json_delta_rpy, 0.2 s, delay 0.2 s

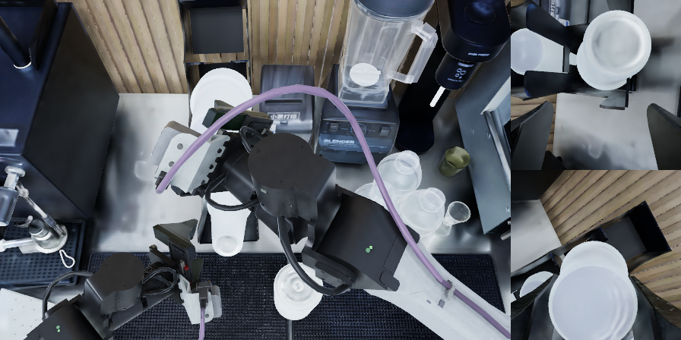R 294 80 480, 70 70 -14, 59 -45 67, 56. L 215 127 215, 60 -69 -41, -63 -9 -77, 77. Camera -3 4 948, 45 3 -89, 3 -100 -2

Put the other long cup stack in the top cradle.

{"right": {"grip": 0.17}, "left": {"position": {"x": -0.3, "y": -0.6, "z": -0.6}, "rotation": {"roll": 0.0, "pitch": -0.1, "yaw": 0.2}, "grip": 0.88}}
